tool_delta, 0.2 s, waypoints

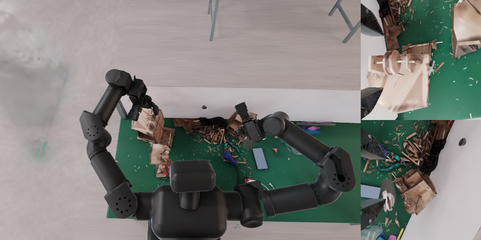R 347 985 509, 13 87 48, 91 -30 29, 67. L -173 1010 615, 10 99 9, -96 7 26, 86. Camera 1394, 0 87 49, 100 0 0

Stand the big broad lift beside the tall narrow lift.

R500500500500500500499 L501500509500500500501
